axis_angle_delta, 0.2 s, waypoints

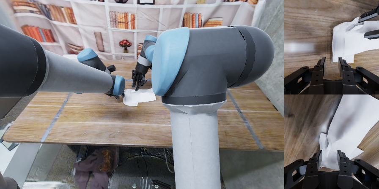R 640 71 60, -28 33 -90, -85 -53 7, 32. L 557 156 64, 3 -38 -93, 8 -92 38, 26. Camera 46 12 627, 68 2 -73, 2 -100 -1

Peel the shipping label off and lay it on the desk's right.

right position: -0.3 0.2 -0.5; rotation: -0.98 0.18 0.03 0.4; gripper: 2.7
left position: 0.1 -0.6 -1.4; rotation: 0.17 0.41 0.90 0.1; gripper: 2.4
